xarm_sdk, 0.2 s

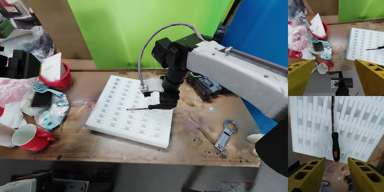R 329 -52 126, -1 15 -99, 100 9 0, 49. L 280 352 325, 50 1 -87, -1 -100 -2, 94. Camera 57 2 565, 54 5 -84, 6 -100 -1
right.set_servo_cartesian([329.4, -51.8, 126.4, 179.8, -8.5, 95.4])
right.set_gripper_position(445)
left.set_servo_cartesian([279.7, 352.1, 324.7, -178.5, -30.0, -1.5])
left.set_gripper_position(850)

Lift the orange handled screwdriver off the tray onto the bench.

right.set_servo_cartesian([329.9, -37.5, 123.4, 180.3, -9.4, 98.3])
